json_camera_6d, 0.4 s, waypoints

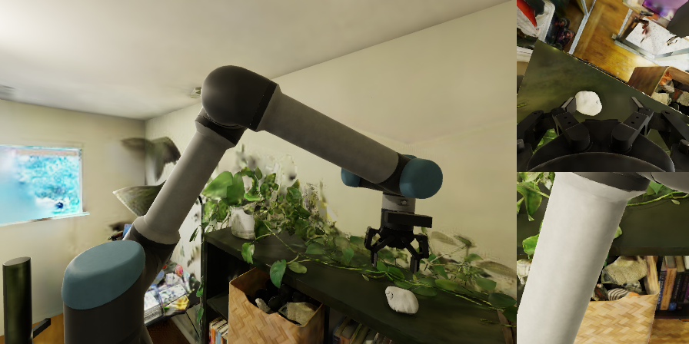R 368 258 560, -7 100 0, -96 -7 28, 85. Camera 413, 3 -100 -5
{"arm": {"position": [0.368, 0.258, 0.560], "rotation": [-0.279, -0.017, -0.960, -0.957, -0.071, 0.280], "gripper": 0.085}}

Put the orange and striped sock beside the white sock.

{"arm": {"position": [0.250, 0.318, 0.631], "rotation": [-0.238, -0.064, -0.969, -0.963, -0.116, 0.244], "gripper": 0.085}}
